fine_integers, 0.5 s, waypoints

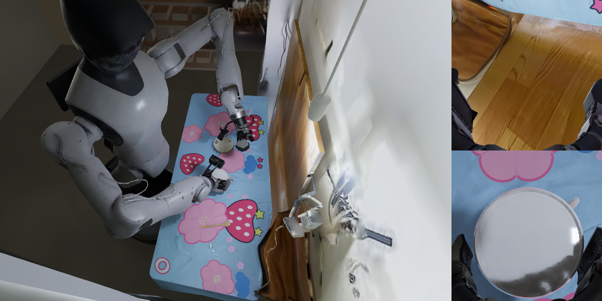R 326 102 53, 2 71 -70, 100 -4 0, 118. L 403 256 190, 61 -37 -71, -6 86 -50, 121. Camera 639 -389 1117, -28 50 -82, 87 50 1
32589,10225,5279,-17928,-17310,-7459,11805,40289,25566,18953,-2989,24316,-6288,12060

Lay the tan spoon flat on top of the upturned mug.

32540,9506,6079,-17912,-17345,-7443,12057,40270,25607,18889,-3007,24306,-6303,12060
